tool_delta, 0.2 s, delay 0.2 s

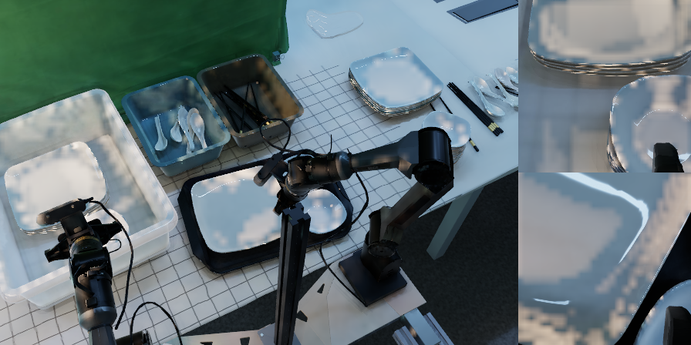R 79 1029 717, -4 92 40, 64 -28 72, 26. L -364 903 541, -38 62 69, 87 0 49, 30. Camera 1142, 0 79 61, 100 0 0

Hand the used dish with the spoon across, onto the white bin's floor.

R452485499493495496501 L500500500
